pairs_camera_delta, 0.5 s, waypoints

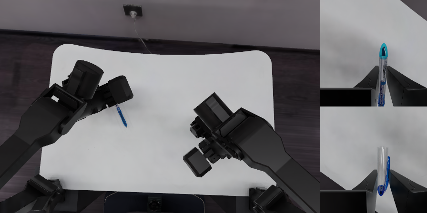R 137 108 647, -10 24 97, 79 -57 22, 12. L -140 -30 677, 28 -20 94, 88 -34 -33, 7. Camera 751, 0 -16 -99

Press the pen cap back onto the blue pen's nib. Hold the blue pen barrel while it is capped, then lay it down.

R: position x=-71 y=-26 z=-13 rotation rx=-4.7 ry=-6.7 rz=-4.3 grip=-12 | L: position x=+94 y=+10 z=-19 rotation rx=+11.0 ry=+35.4 rz=-19.3 grip=-7
